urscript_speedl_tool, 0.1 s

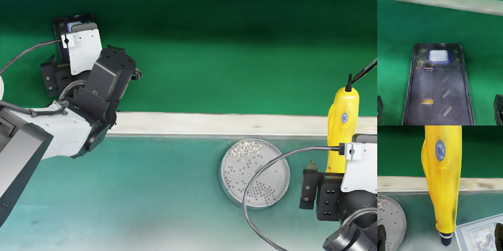R 345 688 210, 19 62 76, 97 -22 -6, 98. L -78 814 443, -22 50 84, 96 -3 27, 98. Camera 865, 14 92 36, 99 -15 0

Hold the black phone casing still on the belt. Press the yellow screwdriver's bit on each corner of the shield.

speedl(in_tool([-0.002, 0.003, 0.009, -0.03, 0.00, -0.01]), a=5) # right
rq_move(0) # right
speedl(in_tool([-0.011, 0.004, 0.019, 0.00, 0.00, 0.00]), a=5) # left
rq_move(0) # left
